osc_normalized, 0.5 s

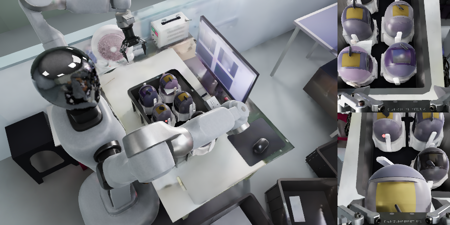R 395 -185 409, -3 36 -93, 100 7 0, 102. L 334 342 408, 2 -37 -93, -100 -5 0, 101. Camera 32 -534 1346, 26 45 -85, 87 -49 0

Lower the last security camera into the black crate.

[-0.077, 0.389, -0.132, 0.028, -0.003, -0.006, -0.20, 0.000, 0.000, 0.000, 0.000, 0.000, 0.000, -1.00]
